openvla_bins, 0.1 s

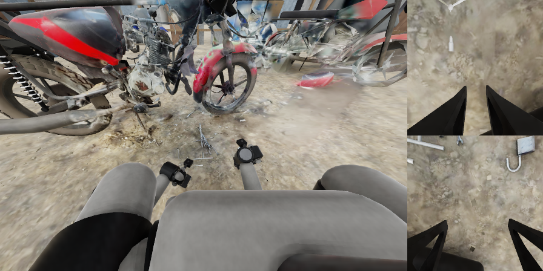R 222 155 654, -10 46 88, 94 -24 23, 89. L -111 267 671, 13 51 85, 89 33 -33, 27. Base. Camera 748, 0 -70 -72

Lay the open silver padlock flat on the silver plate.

128 128 128 128 128 128 252 128 128 128 128 128 128 77 132 128 128
